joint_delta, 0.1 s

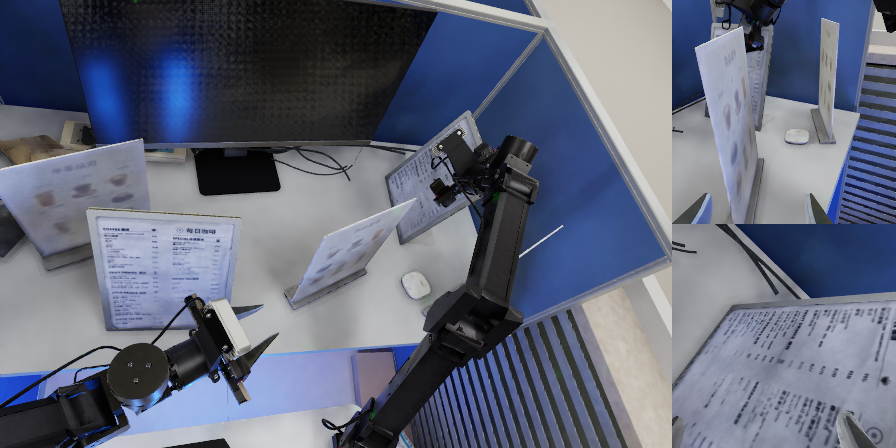R joints -32 117 121 -49 -20 -66, 497 -551 257, 71 -8 -69, 44 -72 54, 76. L joints -68 84 40 44 -3 2, 186 -113 257, 42 -91 -3, -91 -42 1, 45. Camera 10 -7 878, 46 -33 -82, -15 -94 30

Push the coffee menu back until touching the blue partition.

R552534431577615329509 L500500500500500500501
